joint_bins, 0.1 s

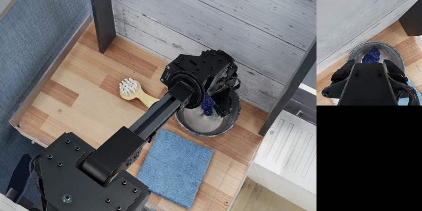R joints -6 24 5 4 49 26, 392 -38 61, 20 1 -98, -56 -82 -12, 52. Camera 80 -112 770, 33 18 -93, 49 -87 0

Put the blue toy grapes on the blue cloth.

128 132 128 128 124 128 255
